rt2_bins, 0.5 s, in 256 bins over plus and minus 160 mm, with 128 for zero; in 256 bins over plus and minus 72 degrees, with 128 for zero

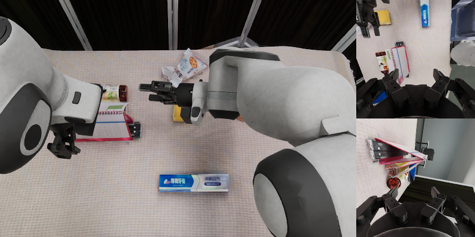R 521 137 149, 8 98 -20, -12 21 97, 85. L 329 245 309, -1 2 -100, -100 2 1, 85. Camera 168 9 853, 36 3 -93, 9 -100 1

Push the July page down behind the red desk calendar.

1 128 128 128 128 128 128 0 128 128 128 128 128 128 0
